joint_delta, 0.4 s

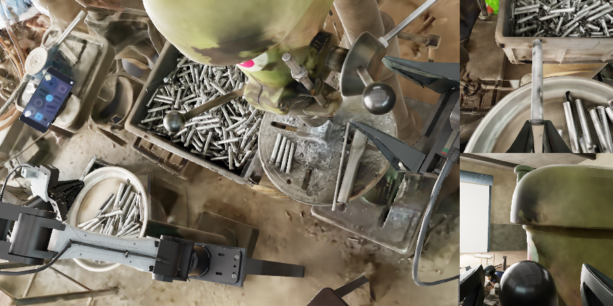R joints 17 46 42 39 -45 22, 199 -126 1204, 35 85 40, 91 -40 6, 70. L joints 86 118 87 -75 44 112, 141 631 836, 67 -25 -70, -34 -94 1, 10. Camera 15 -201 1672, 22 44 -87, 13 -90 -43

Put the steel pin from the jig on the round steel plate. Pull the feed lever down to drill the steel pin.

R500500500500500500501 L573572550514476514490
